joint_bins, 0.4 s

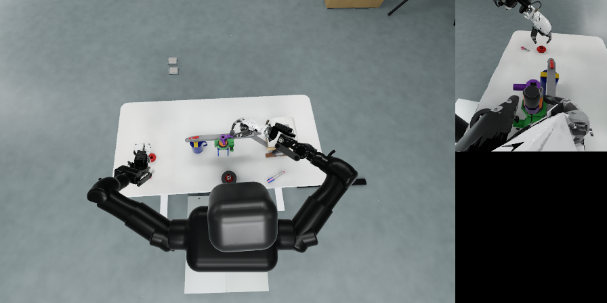R joints 96 -38 -13 88 -25 4 -2, 445 -13 271, -18 84 -50, 98 21 0, 32, tips -17 117 199, -17 167 214, -29 117 165, -49 121 160, -70 124 156. L joints -85 59 40 -88 72 3 27, 404 442 58, 0 0 -100, 98 18 0, 52, tips 17 94 206, 20 175 208, 30 114 158, 51 119 153, 72 125 149. Camera 2 26 1207, 35 -1 -94, 0 -100 1

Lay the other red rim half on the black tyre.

128 128 128 128 128 128 128 97 128 128 128 128 128 128 128 128 128 128 128 128 128 128 128 132 125 128 132 127 131 127 126 128 128 128 128 128 128 128 128 128 128 128 128 128 128 128
